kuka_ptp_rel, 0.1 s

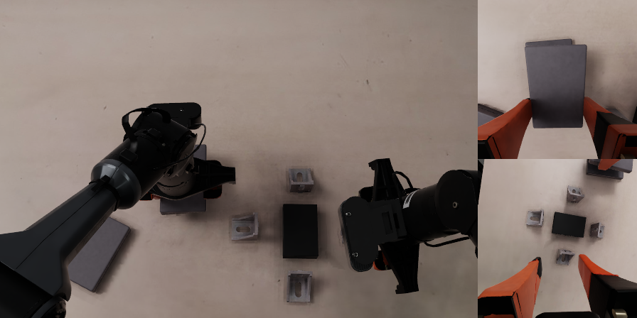R joints 15 86 -52 22 54 -99, 255 -162 131, 10 32 -94, 98 14 15, 51. L joints -34 117 -80 -1 55 -30, 347 87 54, 9 -3 -100, 1 -100 3, 69. Camera 60 5 899, 37 0 -93, -1 -100 0

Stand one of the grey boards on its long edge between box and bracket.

R: PTP_REL {A1 1.77, A2 -2.60, A3 0.67, A4 -1.33, A5 -0.71, A6 -0.17}
R: GRIP(52.0)
L: PTP_REL {A1 0.15, A2 -1.76, A3 1.21, A4 -3.16, A5 0.27, A6 4.84}
L: GRIP(28.1)
